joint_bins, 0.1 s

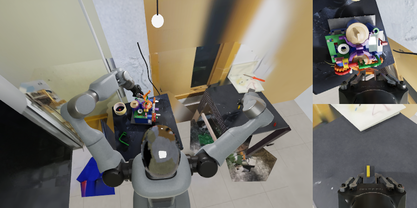R joints -118 -40 19 65 151 -26 -1, 509 -729 59, 36 -27 -89, -53 -85 5, 28. L joints 107 68 -54 -85 102 1 -52, 548 78 243, 12 -40 -91, 96 -19 21, 22. Camera -173 16 1247, 54 -3 -84, -8 -100 -2

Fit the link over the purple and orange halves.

128 128 128 128 128 128 128 70 131 132 130 138 140 134 114 12
